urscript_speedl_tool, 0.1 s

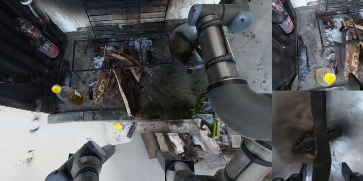R 384 655 515, 0 100 -1, 83 1 56, 64. L -417 403 186, 4 88 47, 100 0 -10, 88. Camera 813, -3 95 30, 100 3 0

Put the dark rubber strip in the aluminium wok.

speedl(in_tool([-0.094, -0.035, -0.165, 0.00, 0.00, 0.00]), a=5) # right
rq_move(0) # right
speedl(in_tool([0.000, 0.000, 0.000, 0.00, 0.00, 0.00]), a=5) # left
rq_move(0) # left
